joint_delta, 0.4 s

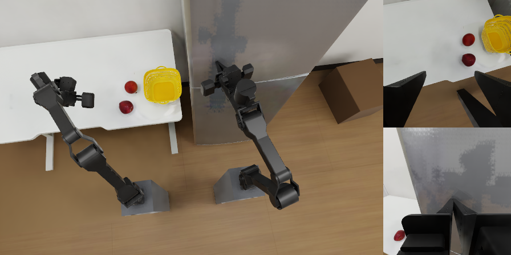R joints 15 66 65 -3 0 0, 382 -141 485, 96 28 -8, 28 -96 0, 0. L joints 30 118 113 -66 21 41, 434 430 264, 44 -15 -88, -26 -96 4, 86. Camera -85 14 1224, 32 -4 -95, -13 -99 0

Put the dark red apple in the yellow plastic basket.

R500491522462500501500
